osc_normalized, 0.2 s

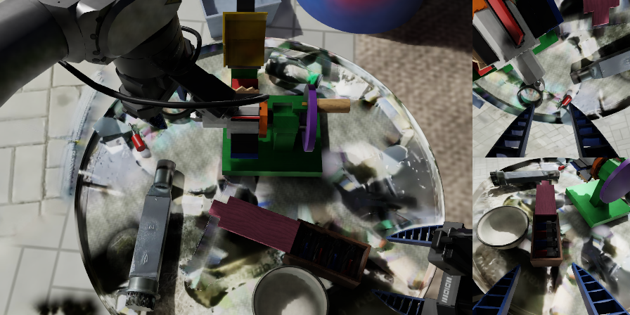R 288 -171 81, 26 72 -64, 94 -34 0, 74. L 498 141 129, 2 -6 -100, -89 46 -5, 48. Camera 126 34 797, 41 1 -91, 3 -100 0

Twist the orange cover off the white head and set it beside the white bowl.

[0.000, 0.000, 0.000, 0.000, 0.000, 0.000, -0.46, -0.007, -0.075, 0.013, -0.056, 0.025, 0.149, 0.06]
